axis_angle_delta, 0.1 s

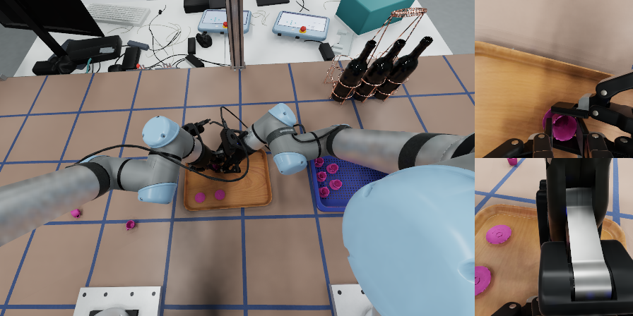R 498 86 20, -21 71 -68, 96 27 -1, 35. L 496 89 28, 9 -28 -95, 27 -92 30, 28. Camera 225 -13 697, 41 3 -91, -2 -100 -5

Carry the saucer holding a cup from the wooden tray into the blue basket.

right position: 0.0 0.0 0.1; rotation: 0.66 -0.75 -0.03 0.1; gripper: 2.6
left position: -0.1 0.0 0.3; rotation: 0.12 0.93 -0.35 0.3; gripper: 2.0
